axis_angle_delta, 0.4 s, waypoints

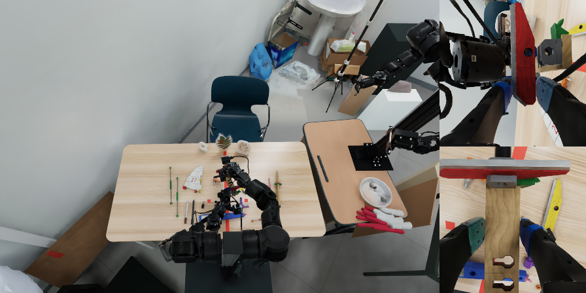R 392 -24 123, 19 8 -98, 23 -97 -3, 32. L 279 -22 219, 84 -40 -35, -41 -6 -91, 23. Camera -97 46 1329, 49 -3 -87, -4 -100 1

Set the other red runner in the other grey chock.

right position: -0.1 0.1 -0.1; rotation: 0.66 -0.52 0.54 0.9; gripper: 0.0
left position: -0.5 -0.1 -1.0; rotation: 0.93 0.36 -0.06 0.7; gripper: 0.0
